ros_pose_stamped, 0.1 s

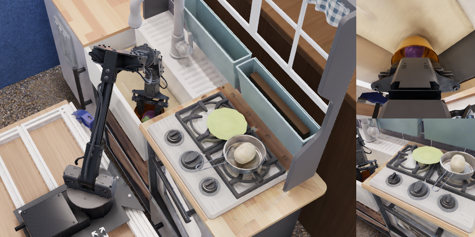R 253 205 -54, -26 -27 -93, 66 -75 3, 40. Camera -148 -586 1102, 31 51 -80, 85 -53 0
pose: {position: {x: 0.2528, y: 0.2046, z: -0.0544}, orientation: {x: 0.919, y: 0.344, z: -0.175, w: 0.083}}
gripper: {position: 0.0398}

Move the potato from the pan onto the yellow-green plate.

pose: {position: {x: 0.2517, y: 0.2010, z: -0.0072}, orientation: {x: 0.922, y: 0.336, z: -0.173, w: 0.083}}
gripper: {position: 0.0390}
